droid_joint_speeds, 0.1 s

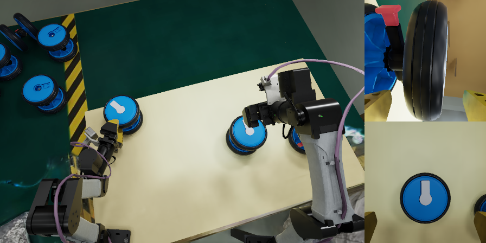R joints 13 110 132 -86 -1 -5, 406 -209 299, 42 12 -90, 31 -95 2, 93. L joints 4 103 20 74 18 -88, 399 288 106, 96 -24 -14, 14 -3 99, 67. Camera 109 26 956, 35 2 -93, 5 -100 0

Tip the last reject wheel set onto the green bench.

[0.00, 0.00, 0.00, 0.00, 0.00, 0.00, 0.00, 0.00, 0.03, 0.05, -0.05, 0.04, -0.03, 0.27]
